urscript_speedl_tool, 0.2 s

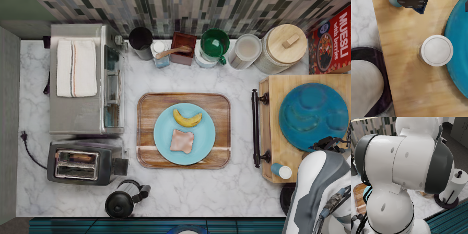R 424 837 -85, 1 100 0, 15 0 99, 49. Camera 1088, -1 100 5, 100 1 0

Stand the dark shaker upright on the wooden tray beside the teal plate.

speedl(in_tool([-0.054, -0.005, -0.021, 0.00, 0.01, 0.00]), a=5)
rq_move(113)
